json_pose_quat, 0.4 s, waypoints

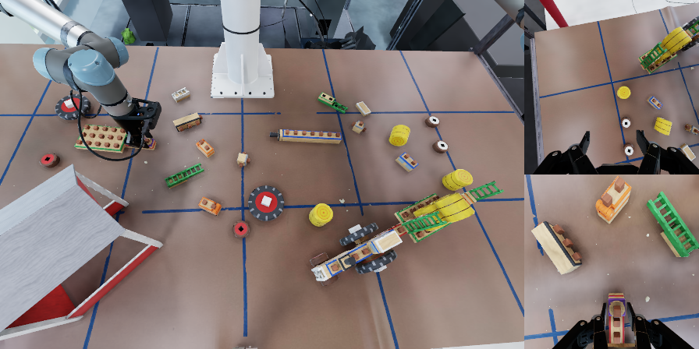R 348 -344 35, 0 0 -100, 99 -14 0, 41. L 462 818 257, 11 1 -99, -21 -98 -3, 87. Camera 803 5 700, -42 7 -90, 6 100 5
{"right": {"position": [0.348, -0.344, 0.035], "rotation": [0.000, 0.757, 0.654, 0.000], "gripper": 0.041}, "left": {"position": [0.462, 0.818, 0.257], "rotation": [0.010, -0.993, 0.108, -0.052], "gripper": 0.087}}

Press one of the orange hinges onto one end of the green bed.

{"right": {"position": [0.349, -0.335, 0.063], "gripper": 0.055}}
